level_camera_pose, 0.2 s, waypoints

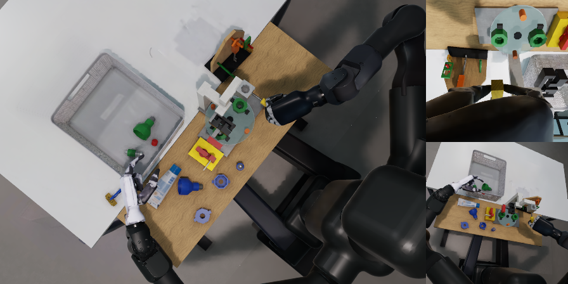R 155 1099 216, -41 86 29, -58 0 -81, 13, tips -30 99 159, -34 133 174, -32 94 110, -52 98 108, -68 101 103. L -179 1143 53, 68 20 71, -69 -18 71, 48, tips -7 104 161, -6 174 167, 9 105 109, 27 109 111, 48 115 108. Camera 1351, 0 99 10, 100 0 0
R539775304459586529442500419013t500500500i500500500m500500500r500500500l500500500 L455786263568520571431482571048t500500500i500500500m500500500r500500500l500500500

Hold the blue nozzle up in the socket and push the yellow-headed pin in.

R539775304459586529442500419000i500501500 L462788260567528569436475573046t500499500
